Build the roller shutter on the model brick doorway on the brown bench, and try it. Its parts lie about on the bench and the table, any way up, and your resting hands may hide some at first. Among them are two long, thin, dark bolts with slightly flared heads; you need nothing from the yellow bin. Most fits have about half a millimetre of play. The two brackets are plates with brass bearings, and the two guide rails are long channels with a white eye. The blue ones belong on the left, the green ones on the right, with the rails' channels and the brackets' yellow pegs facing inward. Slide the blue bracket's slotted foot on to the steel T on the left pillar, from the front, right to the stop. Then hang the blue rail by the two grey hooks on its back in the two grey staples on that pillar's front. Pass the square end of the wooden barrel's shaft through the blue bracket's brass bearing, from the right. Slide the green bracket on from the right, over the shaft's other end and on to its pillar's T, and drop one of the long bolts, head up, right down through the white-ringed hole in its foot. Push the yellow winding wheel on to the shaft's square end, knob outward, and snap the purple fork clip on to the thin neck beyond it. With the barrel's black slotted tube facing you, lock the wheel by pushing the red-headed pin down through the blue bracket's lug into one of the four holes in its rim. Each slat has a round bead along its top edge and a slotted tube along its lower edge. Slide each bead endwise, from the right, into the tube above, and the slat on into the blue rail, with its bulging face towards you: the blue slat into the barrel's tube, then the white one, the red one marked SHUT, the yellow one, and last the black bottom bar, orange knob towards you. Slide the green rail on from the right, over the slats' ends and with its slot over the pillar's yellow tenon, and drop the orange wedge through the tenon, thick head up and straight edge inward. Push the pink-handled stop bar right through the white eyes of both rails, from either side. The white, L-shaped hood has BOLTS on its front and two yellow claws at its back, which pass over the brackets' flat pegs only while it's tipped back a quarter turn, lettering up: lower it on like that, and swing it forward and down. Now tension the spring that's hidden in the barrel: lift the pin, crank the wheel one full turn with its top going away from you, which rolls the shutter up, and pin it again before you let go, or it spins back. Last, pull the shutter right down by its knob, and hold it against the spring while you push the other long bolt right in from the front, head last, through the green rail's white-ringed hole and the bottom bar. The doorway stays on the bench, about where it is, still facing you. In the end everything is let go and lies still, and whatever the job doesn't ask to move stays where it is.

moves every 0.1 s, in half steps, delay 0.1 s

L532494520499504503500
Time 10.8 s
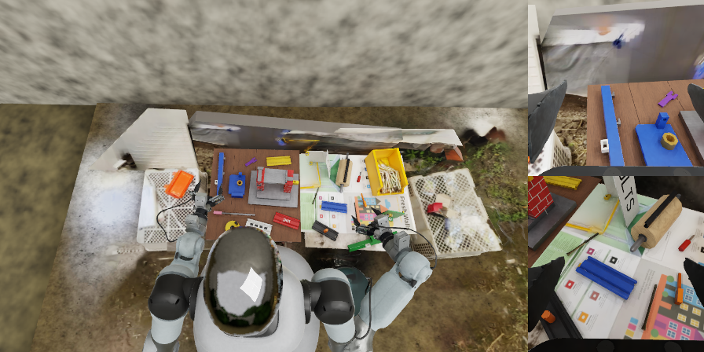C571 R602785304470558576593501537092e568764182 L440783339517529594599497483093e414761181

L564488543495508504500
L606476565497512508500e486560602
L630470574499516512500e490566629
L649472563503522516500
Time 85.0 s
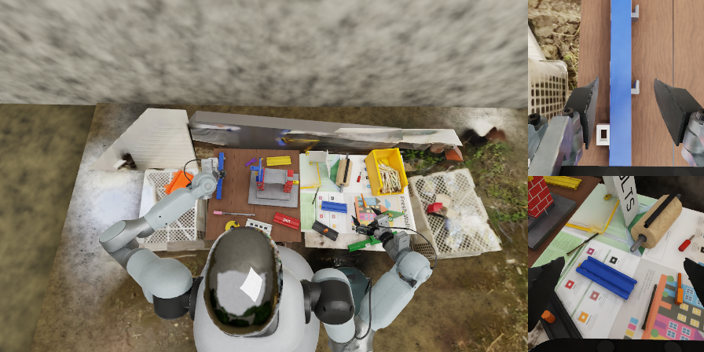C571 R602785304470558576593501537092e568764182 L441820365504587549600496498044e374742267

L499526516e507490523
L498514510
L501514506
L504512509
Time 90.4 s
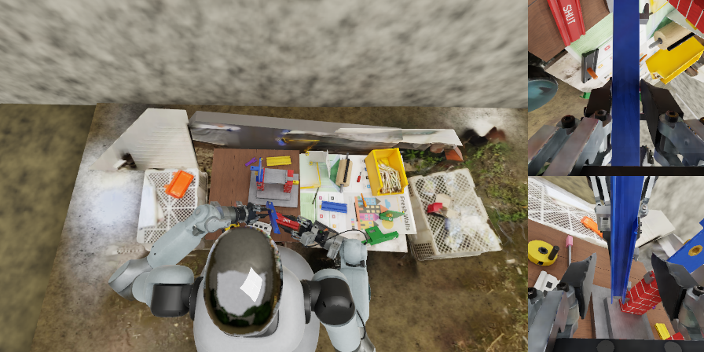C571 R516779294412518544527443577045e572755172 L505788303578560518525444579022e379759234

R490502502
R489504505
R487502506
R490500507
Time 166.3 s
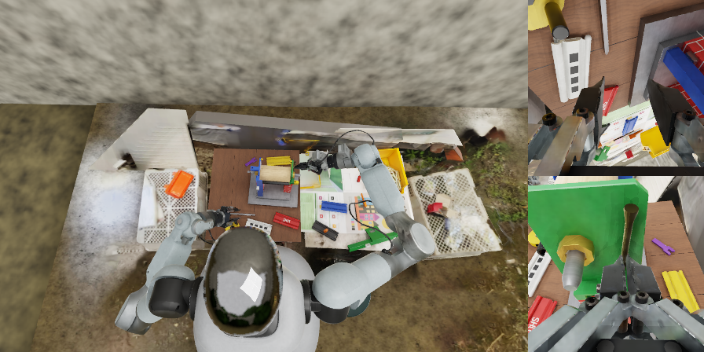C571 R533778350413549505510507599003e619726261 L471810305557577528508461592034e389762206

R500516491513500499498
R499516489512500497498e512488483
R501516493e507488492
R501516493
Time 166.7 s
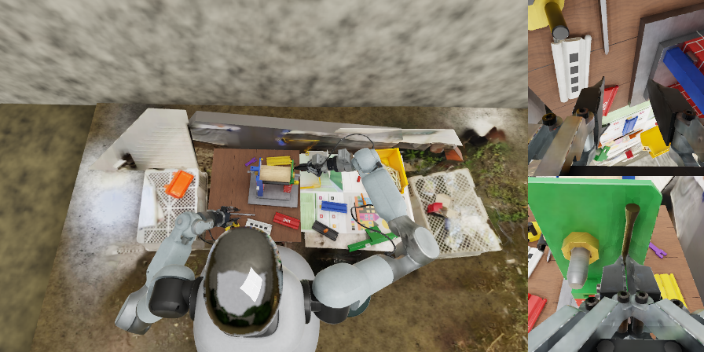C571 R532778350413549509510498599003e621725258 L471810305557577528508461592034e389762206

R502516495
R502516495
R502516495
R502516495
R502516495
R502516495
R502516495
R502516495
R502516495
R502516495
R502516495
R502502495
R502488495
R501488497
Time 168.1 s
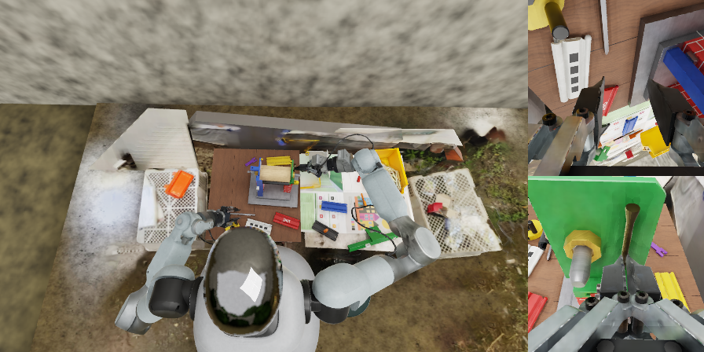C571 R533778349414550510510499599003e621724258 L471810305557577528508461592034e389762206

R499492498
hold
hold
R501504502483500501498
R502506504469500504498
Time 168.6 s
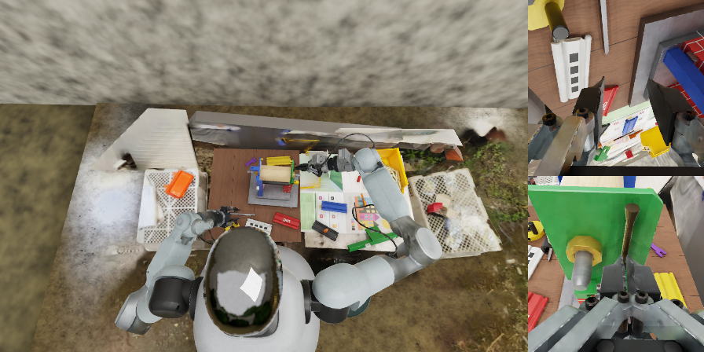C571 R533777349414550508510501599003e621723258 L471810305557577528508461592034e389762206

R501510511481500502498
R503516507494502501498
R501514502
R499510503
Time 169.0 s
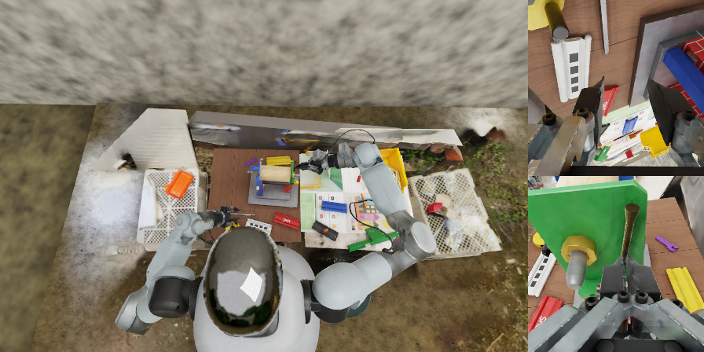C571 R533778350413550503511512599003e619725262 L471810305557577528508461592034e389762206

R499508503502498499498
R499508503505498497498
R499508498510500498498
R499510494513500499498e512486483
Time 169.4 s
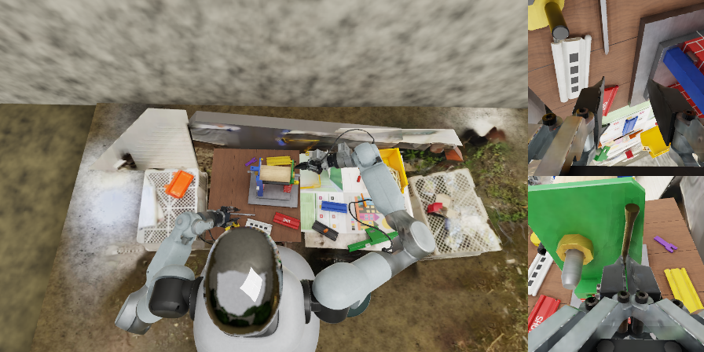C571 R533778350413550504510509599003e619725262 L471810305557577528508461592034e389762206

R503512492510500498498e512486483
R502514490510500498498
R502514490514500496498
R502516490510502498498
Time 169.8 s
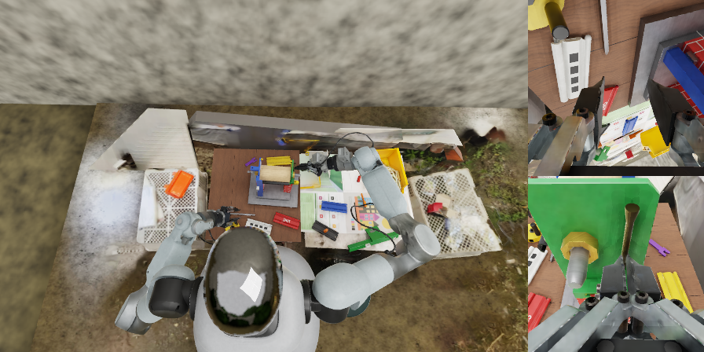C571 R533779349414550508510500600003e621723259 L471810305557577528508461592034e389762206

R501508493
R500506496
hold
hold
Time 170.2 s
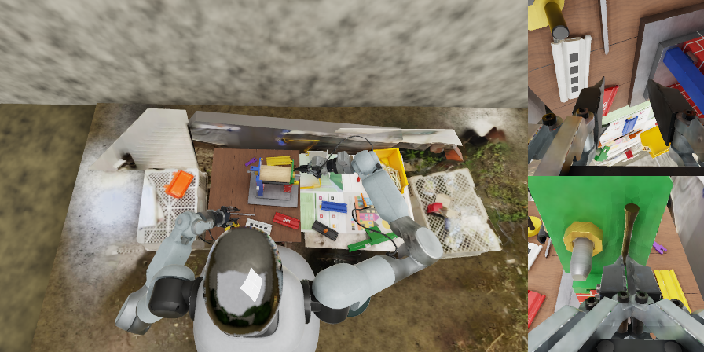C571 R533780349414550511511497599003e622723257 L471810305557577528508461592034e389762206

R499510498
R499518498
R500520500
R499516498
R499514498
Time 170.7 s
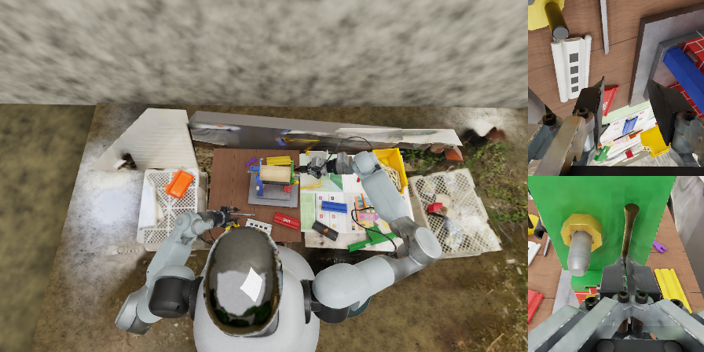C571 R533782349414550511511497599003e622723257 L471810305557577528508461592034e389762206

R501518497
R501520497
R501520497
R502518499
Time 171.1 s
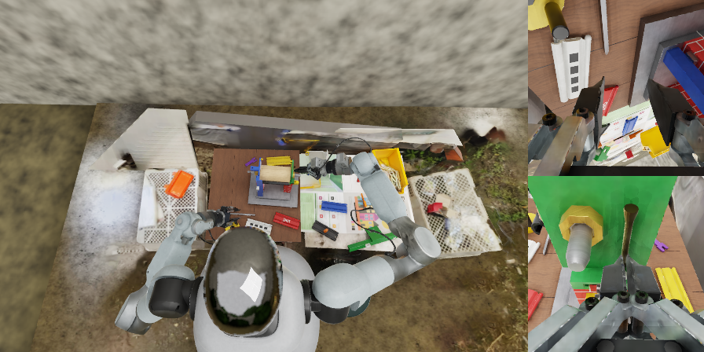C571 R533784349414550511511497599003e621724257 L471810305557577528508461592034e389762206

R502516499
R501512497
R501508497
R501506497
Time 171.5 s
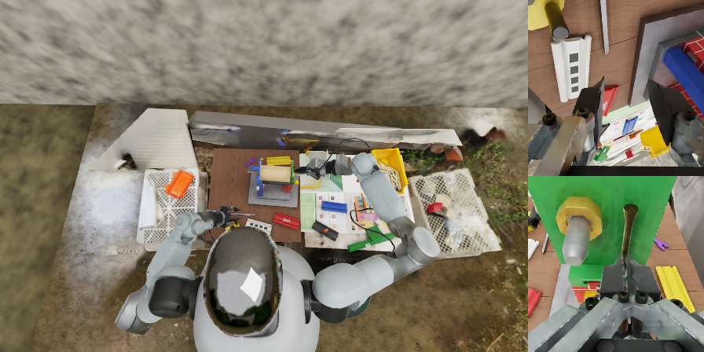C571 R533785349414550511511497599003e621724258 L471810305557577528508461592034e389762206

R501506497
R501506497
R501506497
R502504499
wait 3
R502502499500500500522
R502502499500500500522
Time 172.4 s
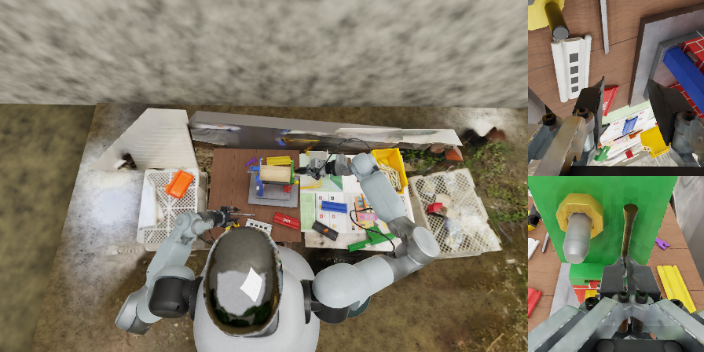C571 R533786349414550511511497599003e621724258 L471810305557577528508461592034e389762206

R500500500500500500518
R498498501500500500507
hold
R498496501
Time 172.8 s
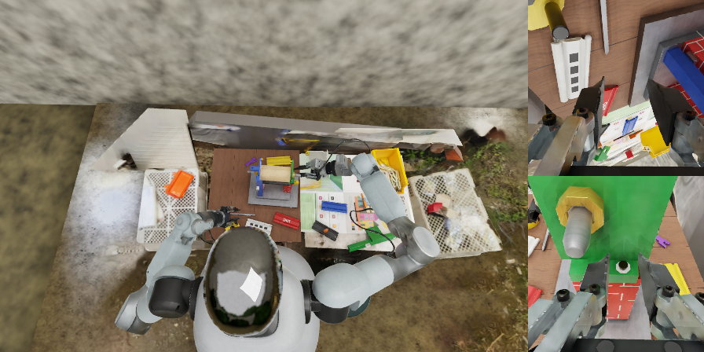C571 R533787348414550511511497599023e621725257 L471810305557577528508461592034e389762206

R498496501
R498496501
R503494501
R509490500
R520484500
R528480498
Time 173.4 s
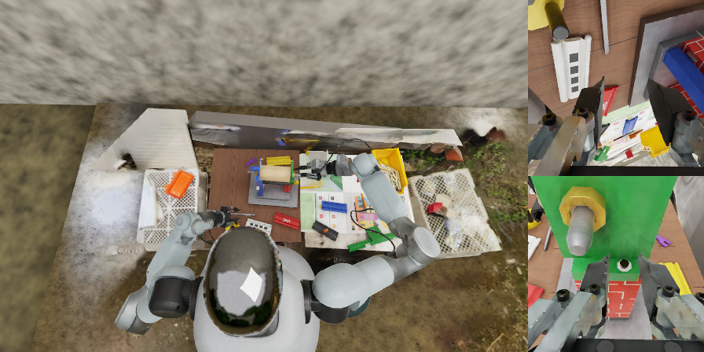C571 R534786348414550510510498599023e621724257 L471810305557577528508461592034e389762206

R550468499
R567458497
R548470504
R516488506
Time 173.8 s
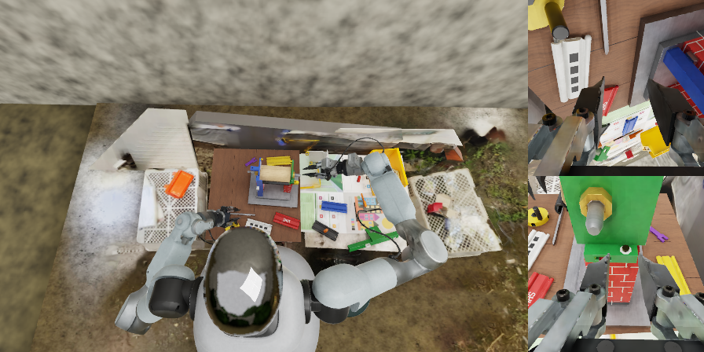C571 R543781346414550510510498599023e624720254 L471810305557577528508461592034e389762206

R496496502
R496498500
R496498500
R498498501
R498498501
R497498499
R496498500
R496498502
R498498501
R498498501
R498498501
L496504497504510505540
L494506492508522512540
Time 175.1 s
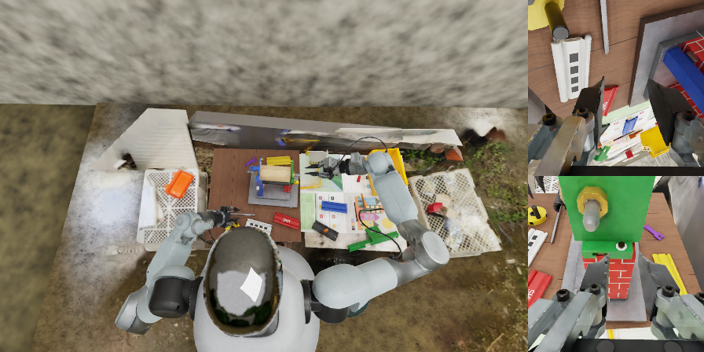C571 R545780347414551511511498599023e624720254 L471810305557577528508461592034e389762206

L490508489510532517540
L490508487514538520530
L487510486516540521518
L488508484516540521509
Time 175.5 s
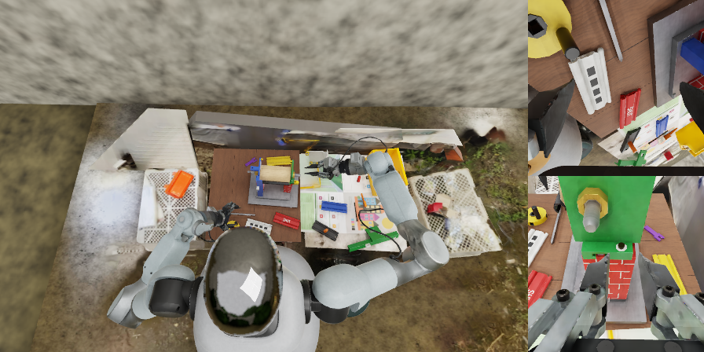C571 R545780347414550511511497599023e624720254 L469811303553582522531456584082e383759212

L490506483514542520500e459470544
L491506485514542520500e460470547
L487508486515540522500
L492506482515540522500
